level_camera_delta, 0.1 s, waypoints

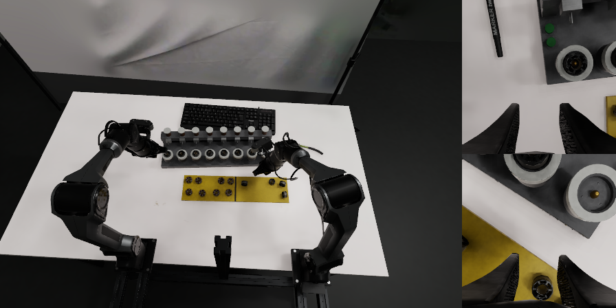R 160 906 467, -14 97 21, 85 0 53, 33. L -291 844 489, 3 97 25, 100 0 -10, 33. Camera 983, 2 86 50, 100 -2 0

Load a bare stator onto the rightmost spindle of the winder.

R511512489503494501499 L501501499500501500499
